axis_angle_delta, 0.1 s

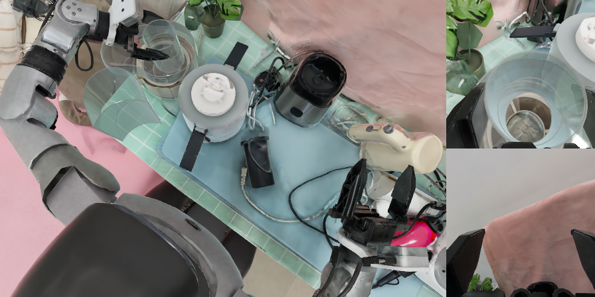R 267 -170 346, 85 36 39, 50 -79 -35, 76. L 303 273 168, 53 -67 -52, -78 -63 1, 67. Camera 100 -26 765, 15 11 -98, 59 -81 0

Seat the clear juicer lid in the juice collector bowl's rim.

right position: 0.0 0.0 0.0; gripper: 7.6
left position: -0.4 0.5 -0.8; rotation: 0.66 0.44 0.61 1.3; gripper: 4.9
